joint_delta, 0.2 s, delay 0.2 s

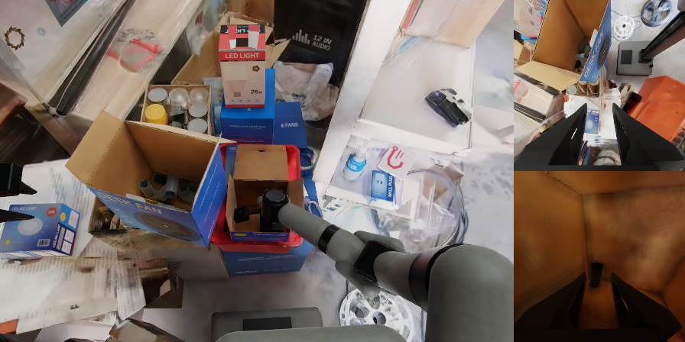R joints -13 4 -50 -68 -52 46 -77, 357 -10 55, -28 3 -96, 96 -7 -29, 40. L joints -94 103 -91 -92 28 -26 -75, 275 419 526, 18 -41 -89, -98 -6 -17, 40. Camera 44 49 1023, 48 -3 -87, -5 -100 0

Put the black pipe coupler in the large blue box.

R500500500502501501498499 L500500500500500500500501
